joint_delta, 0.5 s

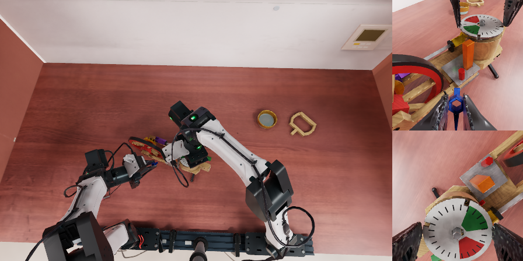R joints 42 120 107 -76 -12 -77, 273 56 134, -15 17 -97, 86 51 -5, 71. L joints 23 78 28 -29 65 77, 243 186 114, 44 -80 -42, -88 -48 1, 14. Camera 47 17 934, 38 2 -93, 4 -100 -1

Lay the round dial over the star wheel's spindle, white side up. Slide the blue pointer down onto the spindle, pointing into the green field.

R502500484514500502460 L500500500500500500486
